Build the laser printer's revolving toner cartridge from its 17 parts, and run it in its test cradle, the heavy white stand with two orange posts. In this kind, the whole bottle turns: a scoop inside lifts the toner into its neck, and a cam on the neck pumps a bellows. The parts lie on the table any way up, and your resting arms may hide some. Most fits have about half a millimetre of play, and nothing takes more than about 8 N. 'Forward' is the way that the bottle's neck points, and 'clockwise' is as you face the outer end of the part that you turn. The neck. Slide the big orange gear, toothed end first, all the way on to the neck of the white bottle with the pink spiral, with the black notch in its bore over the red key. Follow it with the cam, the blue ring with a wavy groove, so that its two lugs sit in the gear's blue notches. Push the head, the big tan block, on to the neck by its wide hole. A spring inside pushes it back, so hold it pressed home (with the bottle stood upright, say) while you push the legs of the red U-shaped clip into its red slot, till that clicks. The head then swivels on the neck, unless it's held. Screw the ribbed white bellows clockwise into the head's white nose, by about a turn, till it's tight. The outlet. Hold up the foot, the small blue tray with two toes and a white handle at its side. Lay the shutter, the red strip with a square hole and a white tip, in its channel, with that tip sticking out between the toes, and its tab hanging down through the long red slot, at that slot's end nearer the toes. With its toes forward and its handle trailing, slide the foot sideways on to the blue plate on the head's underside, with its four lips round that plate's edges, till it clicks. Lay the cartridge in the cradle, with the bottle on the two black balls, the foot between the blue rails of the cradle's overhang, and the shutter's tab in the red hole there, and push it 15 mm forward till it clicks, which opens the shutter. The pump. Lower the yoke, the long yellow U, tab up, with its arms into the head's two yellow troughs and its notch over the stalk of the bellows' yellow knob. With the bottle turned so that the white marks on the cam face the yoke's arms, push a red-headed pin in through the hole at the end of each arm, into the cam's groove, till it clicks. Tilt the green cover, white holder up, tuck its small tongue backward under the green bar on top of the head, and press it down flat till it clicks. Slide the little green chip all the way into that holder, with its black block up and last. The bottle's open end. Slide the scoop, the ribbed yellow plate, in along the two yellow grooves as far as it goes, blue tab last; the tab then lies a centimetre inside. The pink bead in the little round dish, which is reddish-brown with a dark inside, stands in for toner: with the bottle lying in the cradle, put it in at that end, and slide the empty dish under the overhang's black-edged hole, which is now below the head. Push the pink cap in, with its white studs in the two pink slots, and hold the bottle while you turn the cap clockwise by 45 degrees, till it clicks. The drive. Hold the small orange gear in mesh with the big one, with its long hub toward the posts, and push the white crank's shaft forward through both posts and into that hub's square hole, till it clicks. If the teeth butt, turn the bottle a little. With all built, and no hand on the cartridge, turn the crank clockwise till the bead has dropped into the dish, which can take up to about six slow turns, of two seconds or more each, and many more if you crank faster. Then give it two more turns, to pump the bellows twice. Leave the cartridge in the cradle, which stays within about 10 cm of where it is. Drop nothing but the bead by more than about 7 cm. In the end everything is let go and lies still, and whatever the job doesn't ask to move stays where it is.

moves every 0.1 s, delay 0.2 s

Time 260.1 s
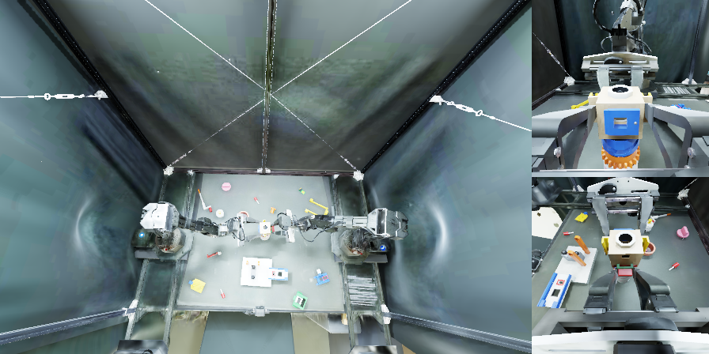C564 R516775315416554494495503600024 L507767313600498508492500600052

R501502500500500499513 L498508500
R502504500 L498508500
R503504500 L498508500
R503504500 L498508500
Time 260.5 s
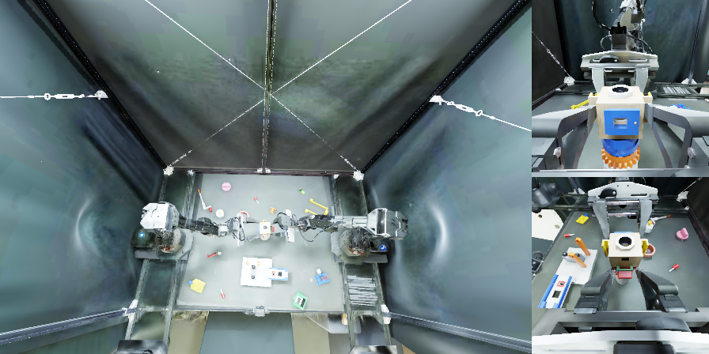C564 R515774315416553494495503600041 L507767313600498508492500600052

R503504501 L498508500
R503504501 L498508500
R503504501 L498508500
R503504501 L498508500
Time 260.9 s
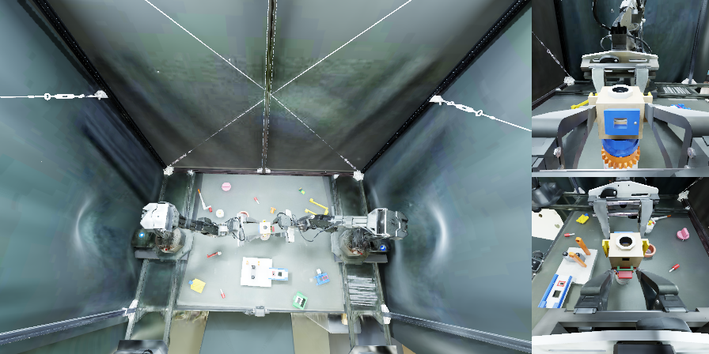C564 R515774315416554494494503600041 L507767313600498508492500600052

R503504501 L498508500
R503504501 L498508500
R503504501 L498508500
R503504501 L498508500
R503504501 L498508500
R502504500 L498508500
R502503500 L498508500
R502503500 L498508500
R502503500 L498508500
